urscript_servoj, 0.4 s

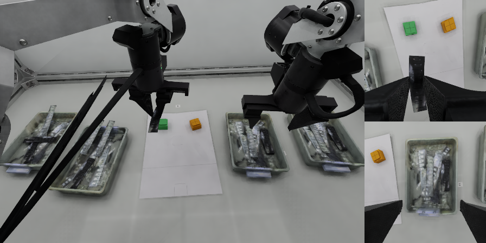R joints 15 90 70 -61 4 22, 302 -225 148, 17 -2 -99, -11 -99 0, 87. L joints -36 129 126 -87 0 -26, 352 44 151, -1 0 -100, -17 -99 0, 21. Camera 35 -21 456, 69 0 -73, -3 -100 -3
servoj([0.2575, 1.5645, 1.2236, -1.0617, 0.0639, 0.3765]) # right
rq_move(2) # right
servoj([-0.6260, 2.2588, 2.1957, -1.5175, -0.0014, -0.4482]) # left
rq_move(194) # left

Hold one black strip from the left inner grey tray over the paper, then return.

rq_move(1) # right
servoj([-0.6401, 2.3000, 2.3000, -1.5647, -0.0114, -0.4887]) # left
rq_move(224) # left
